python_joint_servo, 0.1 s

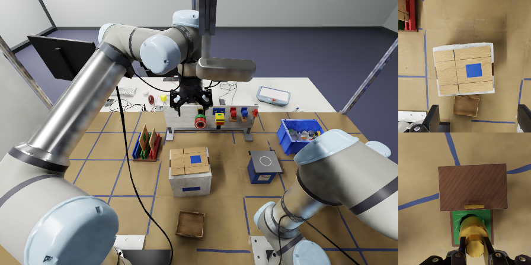R joints 29 -90 127 -128 -89 47, 320 -664 107, 0 0 -100, -96 30 0, 23. L joints -116 -100 -57 -114 90 -28, 423 19 496, 0 0 -100, 4 -100 0, 87. Camera -70 -12 926, 68 1 -73, 0 -100 0
right.servo_j([0.511, -1.568, 2.219, -2.229, -1.556, 0.820])
right.gripper.move(0.023)
left.servo_j([-2.021, -1.743, -0.993, -1.984, 1.566, -0.486])
left.gripper.move(0.087)

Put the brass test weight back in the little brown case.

right.servo_j([0.513, -1.551, 2.231, -2.258, -1.555, 0.821])
right.gripper.move(0.000)
left.gripper.move(0.088)
